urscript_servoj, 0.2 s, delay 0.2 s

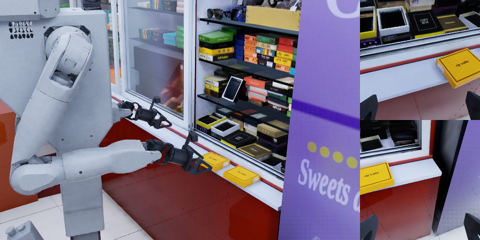R joints 30 -3 -3 125 -5 -26 -1, 449 -252 195, 93 -2 -37, -3 -100 -2, 89. L joints -30 3 2 -125 4 27 1, 448 232 192, 92 -3 -38, -3 -100 2, 89. Torso joints -205. Base. Camera -94 -1554 883, 30 89 -34, 95 -32 0
servoj([0.5284, -0.0446, -0.0583, 2.1784, -0.0921, -0.4605, -0.0112]) # right
rq_move(3) # right
servoj([-0.5295, 0.0573, 0.0303, -2.1818, 0.0736, 0.4770, 0.0218]) # left
rq_move(3) # left
set_torso([-0.205])
set_base([0.000, 0.000, 0.0000])

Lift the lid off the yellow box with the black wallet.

set_base([0.010, -0.017, 0.0235])
